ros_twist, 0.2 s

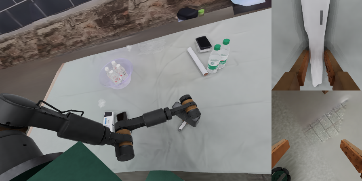R 449 -430 -43, 41 -2 -91, -3 -100 1, 72. L 541 149 15, 0 0 -100, -18 -98 0, 20. Base. Head 36 59. Camera 265 31 833, 32 53 -79, 54 -79 -31

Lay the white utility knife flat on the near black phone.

right_twist: {linear: {x: 0.000, y: 0.000, z: 0.000}, angular: {x: 0.00, y: 0.00, z: 0.00}}
right_gripper: {position: 0.072}
left_twist: {linear: {x: 0.002, y: -0.002, z: 0.003}, angular: {x: 0.00, y: 0.00, z: 0.00}}
left_gripper: {position: 0.005}
cmd_vel: {linear: {x: 0.000, y: 0.000}, angular: {z: 0.00}}
head: {pan: 0.00, tilt: 0.00}
